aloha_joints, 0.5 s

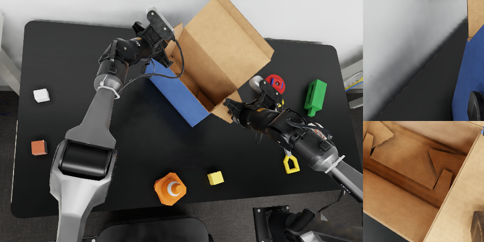R joints 32 90 -62 -15 44 74, 335 -145 186, 44 7 -89, -47 -83 -30, 0. L joints -16 133 -105 -68 32 85, 562 15 166, 51 -68 -53, -82 -57 -5, 3. Camera 163 197 850, 22 -27 -94, -12 -96 25
[-0.282, 2.316, -1.839, -1.186, 0.562, 1.491, 0.03, 0.556, 1.574, -1.089, -0.266, 0.766, 1.284, 0.00]

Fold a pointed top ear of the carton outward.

[-0.282, 2.316, -1.839, -1.186, 0.562, 1.491, 0.00, 0.542, 1.480, -1.099, -0.229, 0.891, 1.233, 0.00]
